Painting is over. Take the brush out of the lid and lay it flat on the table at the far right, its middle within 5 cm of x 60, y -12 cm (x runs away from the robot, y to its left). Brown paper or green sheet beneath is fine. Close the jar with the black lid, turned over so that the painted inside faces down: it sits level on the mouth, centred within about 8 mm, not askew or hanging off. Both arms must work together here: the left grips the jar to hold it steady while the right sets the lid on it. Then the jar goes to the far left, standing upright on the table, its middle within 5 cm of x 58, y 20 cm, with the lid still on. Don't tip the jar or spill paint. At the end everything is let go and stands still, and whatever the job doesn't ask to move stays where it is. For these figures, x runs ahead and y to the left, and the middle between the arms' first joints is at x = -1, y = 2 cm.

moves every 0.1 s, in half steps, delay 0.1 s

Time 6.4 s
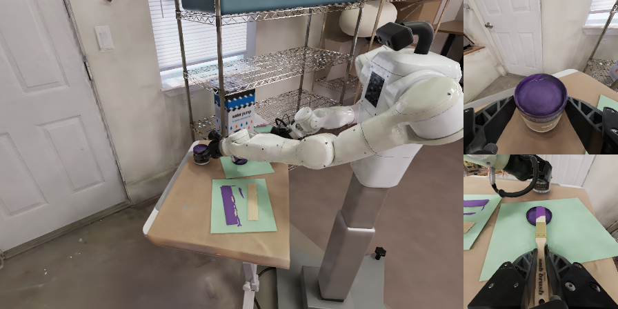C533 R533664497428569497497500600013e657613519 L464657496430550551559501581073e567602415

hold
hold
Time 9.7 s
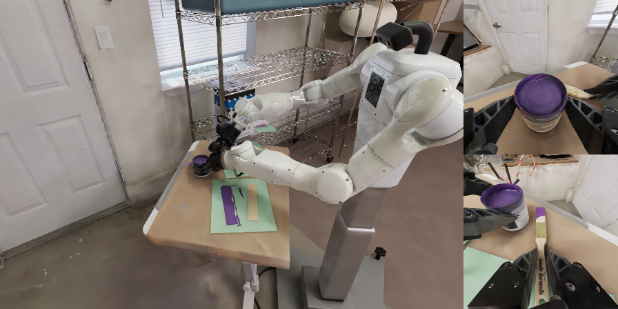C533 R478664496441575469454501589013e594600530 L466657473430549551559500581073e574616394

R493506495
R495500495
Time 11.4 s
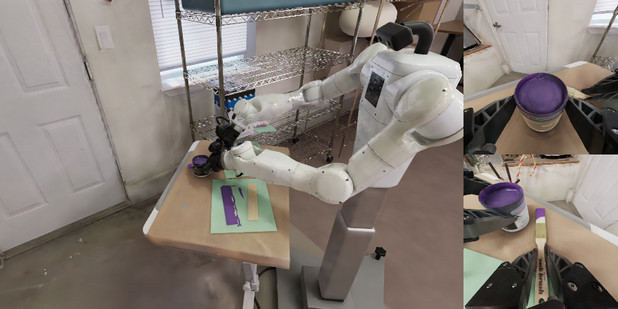C533 R477664496441574469454500589027e593600529 L466659472430551550559501581083e575617393

R511446505495498509500 L545470476495502493500
R511442509495500509500 L545464476497502494500
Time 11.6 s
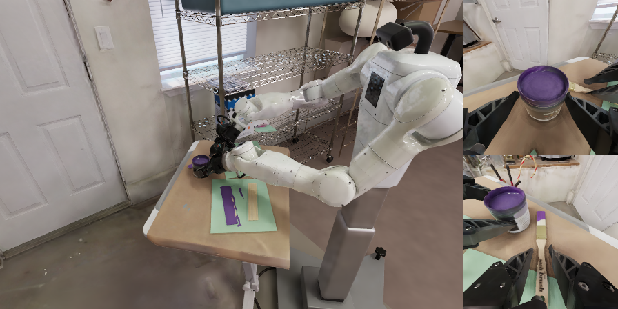C533 R478659496439572467453500588029e595599531 L471658468432555548559501581084e577618390

R509444507495498509509 L550458484497506494500
R505436507493498511509 L558456489493508491500
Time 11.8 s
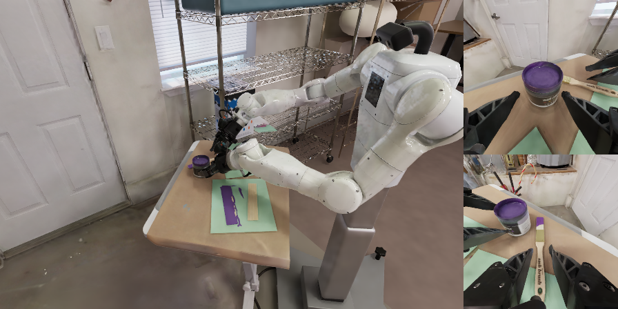C533 R479654497437570466452500588033e598598534 L476656466435559548560501580084e580620386

R503442508493498509505 L551458494495508493500
R501444506495498509513 L551456511493512493500
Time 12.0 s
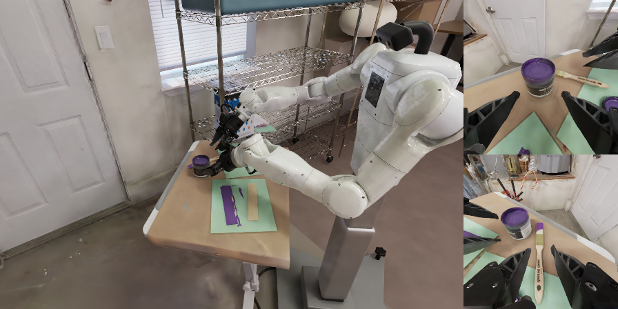C533 R479647498435566464452500588038e600597536 L482652464438563548562502579084e581621384

R499440506495498509512 L558458517489518489500
R497440508495498509507 L557452527491518491500
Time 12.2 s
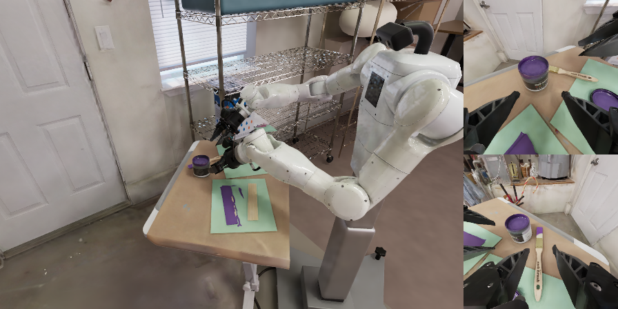C533 R479642499433564462451500587049e601596538 L488650465444568547566502575084e580620382

R497436508493498511513 L554464537489518491500
R495428509493498511513 L556480547483520490500e401422453
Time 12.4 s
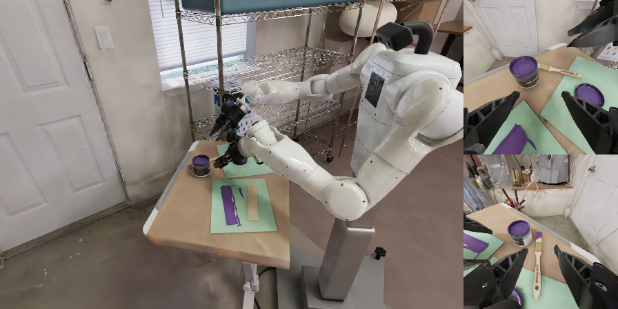C533 R478636499431560460451500587055e602595539 L493647467450572548569500572084e575616379

R497442510495498509507 L547488542483518492500e418430476
R497446508495500509513 L540504549485516492500e440446511
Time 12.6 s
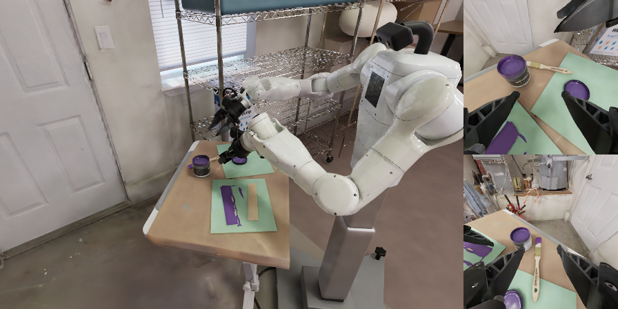C533 R478629500429557459450500587061e603594541 L498646472456577546574501568084e567610376

R499444508495500509512 L535518559487514490500
R497444508495498509507 L534520563489514491500
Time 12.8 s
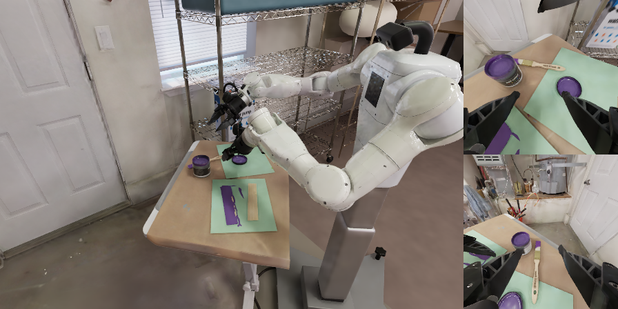C533 R478624501427554458450500587073e604593542 L502648477461581544577502564084e562606379

R497462506495498505500 L523510541493510493500e470468528
R497468506498500504513 L516510532493506495500e473468525
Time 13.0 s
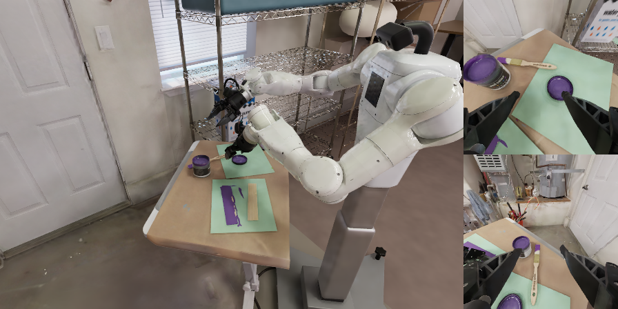C533 R478620501427552457449500586073e604592542 L505650481466583543579501561084e560603383

R499468504498500504513 L514510534493506495500
R499468504497498506507 L520508537495508495500
